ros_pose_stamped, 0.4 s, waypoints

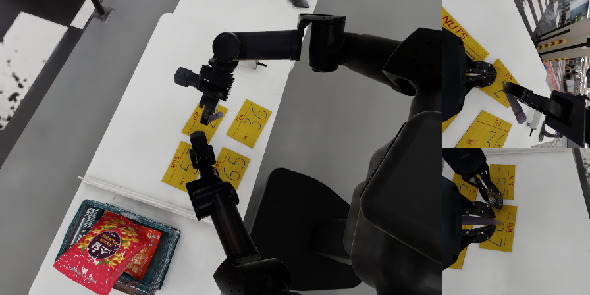R 461 -236 55, 10 17 -98, -4 -98 -18, 21. L 477 -170 21, 43 -67 -61, -84 -54 1, 0. Camera 287 123 1044, 9 -26 -96, -95 -32 0
right_pose: {position: {x: 0.4607, y: -0.2363, z: 0.0554}, orientation: {x: -0.995, y: 0.025, z: -0.048, w: 0.089}}
right_gripper: {position: 0.0210}
left_pose: {position: {x: 0.4769, y: -0.1704, z: 0.0211}, orientation: {x: 0.789, y: -0.427, z: 0.387, w: 0.214}}
left_gripper: {position: 0.0000}

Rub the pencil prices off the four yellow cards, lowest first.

right_pose: {position: {x: 0.4740, y: -0.2508, z: 0.0465}, orientation: {x: -0.994, y: 0.027, z: -0.047, w: 0.091}}
right_gripper: {position: 0.0000}
left_pose: {position: {x: 0.4745, y: -0.1668, z: 0.0152}, orientation: {x: 0.790, y: -0.433, z: 0.382, w: 0.208}}
